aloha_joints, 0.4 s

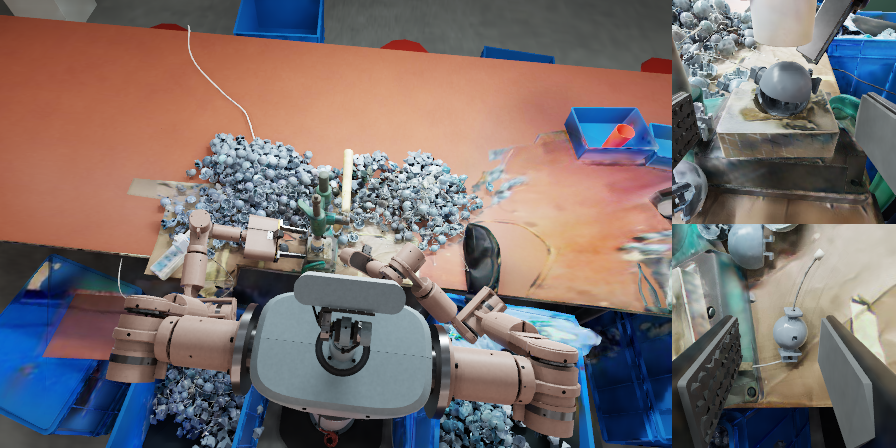R joints -65 93 39 -106 6 91 73, 400 -7 56, 48 32 -82, -16 -88 -44, 39. L joints -102 -91 83 -85 -73 93 83, 427 162 75, 8 -97 -25, -100 -9 1, 82. Camera -146 12 1259, 49 3 -87, 11 -99 2
[-1.788, -1.595, 1.455, -1.481, -1.276, 1.629, 1.449, 1.00, -1.126, 1.622, 0.675, -1.850, 0.105, 1.585, 1.270, 0.47]

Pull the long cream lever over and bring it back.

[-1.788, -1.595, 1.455, -1.481, -1.276, 1.629, 1.449, 1.00, -1.113, 1.587, 0.660, -1.874, 0.136, 1.572, 1.301, 0.49]
